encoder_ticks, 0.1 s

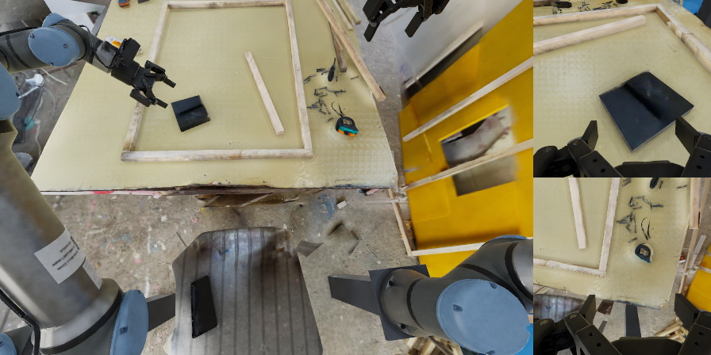R joints -66 -94 -84 -92 91 15, 524 -308 346, 0 2 -100, 13 -99 -2, 88. L joints -77 -135 -78 -86 46 124, 679 231 35, -19 -75 -63, -98 21 5, 88. Camera 116 -9 648, 37 -8 -93, -9 -99 5
1291,984,1094,998,3088,2221,88,1168,508,1164,1066,2573,3463,88

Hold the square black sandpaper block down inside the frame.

1318,811,1208,933,3128,2215,88,1168,508,1164,1066,2573,3463,88
